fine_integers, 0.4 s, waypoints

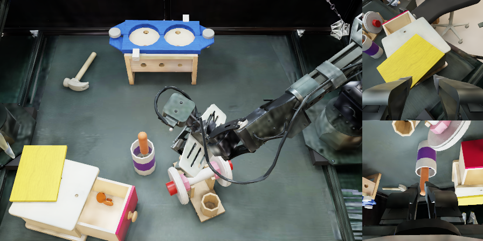R -122 -20 186, 36 55 -75, -87 48 -6, 5. L -144 358 159, -37 -60 -71, -71 68 -20, 34. Camera -500 -11 857, 55 -3 -84, -2 -100 2
-12189,-1962,18560,-12769,21032,4040,468,-14385,35795,15921,8674,-22958,6148,3372

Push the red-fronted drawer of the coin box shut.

-18817,-86,16434,-14070,21275,4294,456,-15106,36229,15682,7964,-24189,8711,3370
